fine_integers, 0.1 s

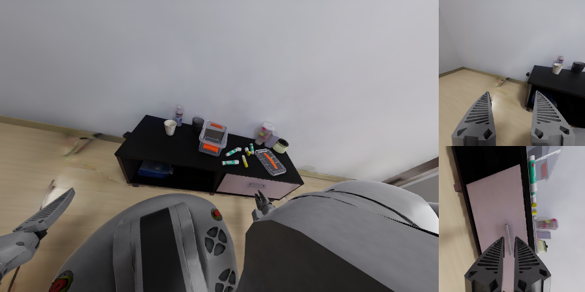R 160 -567 224, 82 -47 -34, 23 -27 93, 28. L 327 259 433, 92 1 -39, 1 -100 0, 119. Base. Head -31 47. Camera 45 -6 873, 56 -50 -66, -43 -86 28
16027,-56704,22378,17826,8990,7770,2772,32733,25910,43334,-26123,-64,-17325,11877,0,0,0,-5483,8271

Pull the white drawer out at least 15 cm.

16674,-58955,20896,17394,9309,7284,2852,32732,25910,43350,-26120,-63,-17330,11875,-35,-14,-3,-5474,8264
